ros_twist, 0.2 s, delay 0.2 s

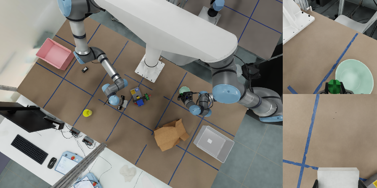R 493 -41 108, -2 10 -100, -97 -24 0, 78. L 117 442 133, -42 -30 -86, -58 81 0, 26. Camera 445 151 1362, -10 -6 -99, -50 87 0

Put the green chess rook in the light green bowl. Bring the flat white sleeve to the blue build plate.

right_twist: {linear: {x: 0.078, y: 0.095, z: 0.007}, angular: {x: 0.00, y: 0.01, z: -0.39}}
right_gripper: {position: 0.066}
left_twist: {linear: {x: -0.036, y: 0.025, z: -0.005}, angular: {x: -0.01, y: 0.00, z: -0.06}}
left_gripper: {position: 0.012}
